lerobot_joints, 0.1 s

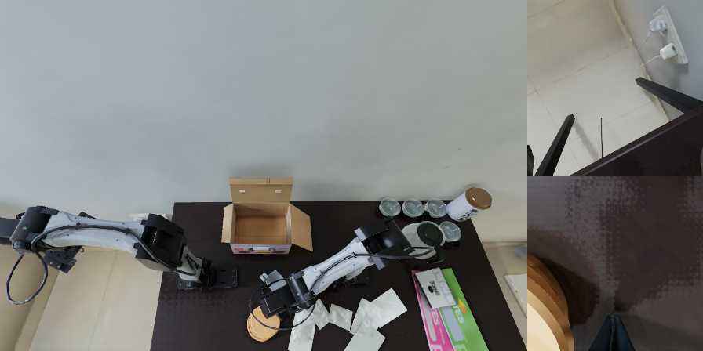R joints 112 79 33 -33 -3 76, -96 -19 23, -12 17 -98, 58 -79 -20, 0. L joints 84 92 99 -84 11 19, 65 543 254, 21 20 -96, 89 -45 10, 98. Camera -162 47 1001, 50 -2 -86, -3 -100 1
{"right_j1.pos": 112.4, "right_j2.pos": 78.7, "right_j3.pos": 33.5, "right_j4.pos": -33.2, "right_j5.pos": -2.9, "right_j6.pos": 76.4, "right_grip.pos": 0, "left_j1.pos": 83.7, "left_j2.pos": 91.8, "left_j3.pos": 99.0, "left_j4.pos": -84.3, "left_j5.pos": 10.9, "left_j6.pos": 19.1, "left_grip.pos": 100}

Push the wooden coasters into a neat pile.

{"right_j1.pos": 113.0, "right_j2.pos": 81.6, "right_j3.pos": 35.4, "right_j4.pos": -31.8, "right_j5.pos": -3.1, "right_j6.pos": 77.1, "right_grip.pos": 0, "left_j1.pos": 83.7, "left_j2.pos": 91.8, "left_j3.pos": 99.0, "left_j4.pos": -84.3, "left_j5.pos": 10.9, "left_j6.pos": 19.1, "left_grip.pos": 100}
